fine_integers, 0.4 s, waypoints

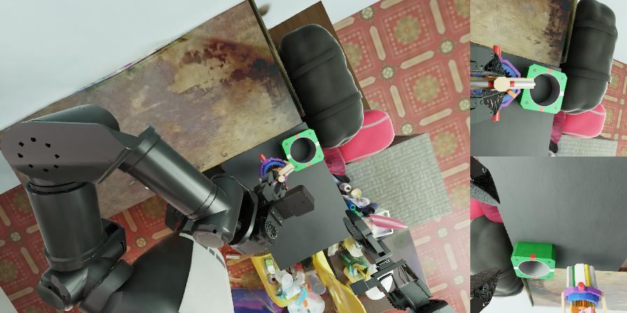R 469 -302 150, 23 68 -70, 22 66 72, 85. L 410 -12 225, 50 -11 -86, -18 -98 1, 18. Camera 416 173 819, -8 -7 -99, 66 -75 0
46859,-30227,14967,4491,27417,11594,8496,40952,-1227,22497,29569,-2650,8155,1784

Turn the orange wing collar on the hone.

46841,-30237,14948,4506,27417,11591,8473,40183,-945,20316,29519,-2612,8217,0
